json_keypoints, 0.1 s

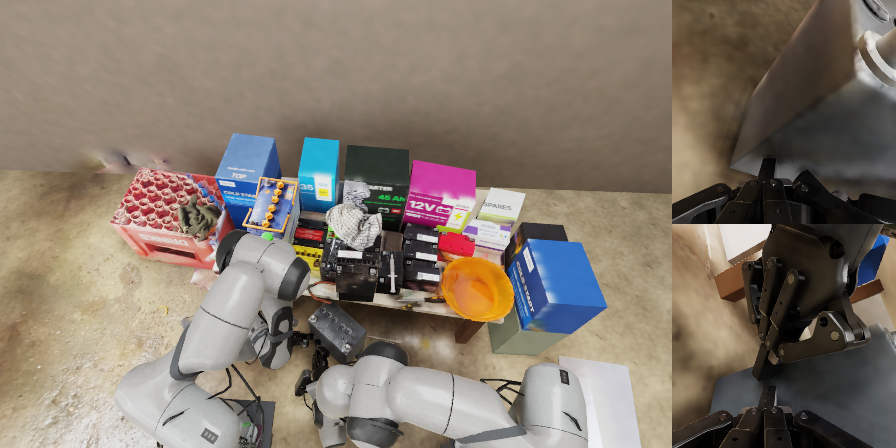R 321 140 84, 94 25 -23, 30 -34 89, 0. L 344 168 82, 36 -63 -69, -41 -77 49, 0. Camera -87 36 1490, 55 4 -83, 6 -100 -1
{"right": {"points": [207.5, 110.2, 110.6, 317.6, 143.1, 74.7, 323.7, 136.3, 92.5]}, "left": {"points": [301.0, 243.5, 164.6, 340.2, 160.6, 86.6, 348.4, 176.0, 76.8]}}

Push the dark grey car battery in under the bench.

{"right": {"points": [231.0, 96.5, 112.4, 343.7, 122.0, 78.6, 348.9, 115.0, 96.6]}, "left": {"points": [323.3, 230.7, 172.6, 369.3, 146.8, 99.5, 377.3, 162.2, 89.6]}}
